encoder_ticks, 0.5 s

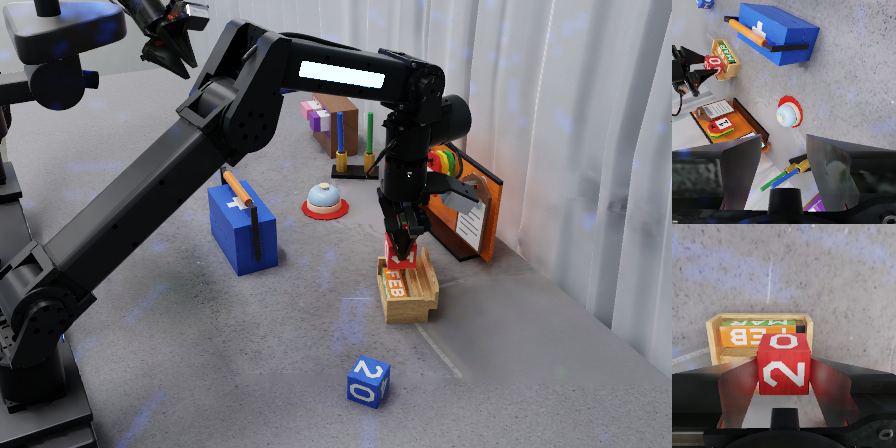R joints 8 147 130 -71 0 33, 492 -179 81, 0 1 -100, 42 91 1, 40. L joints 23 98 74 -63 46 3, 342 259 236, 31 -65 -70, -20 67 -71, 35. Camera 23 -833 611, 41 74 -53, 87 -49 0
2142,3720,3533,1241,2047,2428,40,2305,3158,2895,1336,2576,2078,35

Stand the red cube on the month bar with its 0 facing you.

2143,3720,3495,1279,2047,2429,30,2305,3158,2895,1336,2576,2078,35
